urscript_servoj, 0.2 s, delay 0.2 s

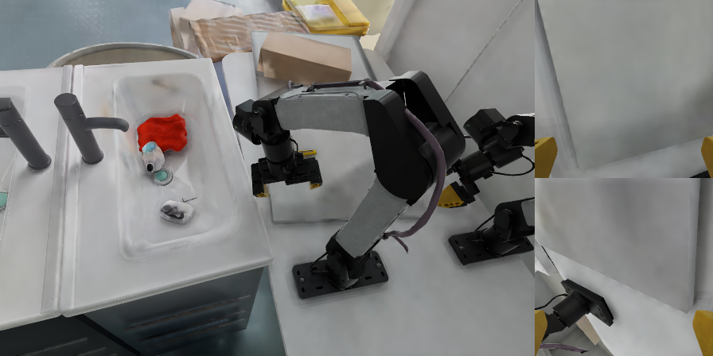R joints 2 66 28 -52 -46 19, 138 -71 71, -3 72 -69, -32 -66 -68, 93. L joints 29 90 53 -64 14 39, 203 263 59, -4 -29 -96, -13 -95 29, 94. Camera -171 467 663, 55 -22 -81, -22 -97 11
servoj([0.0284, 1.1580, 0.4864, -0.9151, -0.7958, 0.3346]) # right
rq_move(2) # right
servoj([0.5118, 1.5722, 0.9317, -1.1169, 0.2468, 0.6725]) # left
rq_move(0) # left

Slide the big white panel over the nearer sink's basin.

servoj([-0.0464, 1.2872, 0.5640, -0.9561, -0.8362, 0.1470]) # right
rq_move(0) # right
servoj([0.5061, 1.5622, 0.9394, -1.1097, 0.2174, 0.6674]) # left
